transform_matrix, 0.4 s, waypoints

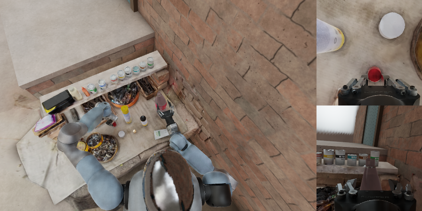R 541 -33 326, 96 25 -8, 26 -96 7, 71. L 514 364 14, 1 0 -100, -82 58 0, 29. Camera 15 27 1350, 44 -3 -90, -5 -100 1
right matrix: 0.056 0.258 0.965 0.541 0.087 -0.964 0.252 -0.033 0.995 0.070 -0.077 0.326; gripper: 0.071
left matrix: -0.577 -0.817 0.006 0.514 -0.817 0.577 0.002 0.364 -0.005 -0.003 -1.000 0.014; gripper: 0.029

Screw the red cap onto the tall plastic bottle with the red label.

right matrix: 0.056 0.259 0.964 0.541 0.087 -0.963 0.253 -0.033 0.995 0.070 -0.077 0.326; gripper: 0.070
left matrix: -0.577 -0.817 0.006 0.514 -0.817 0.577 0.002 0.362 -0.005 -0.004 -1.000 0.044; gripper: 0.000
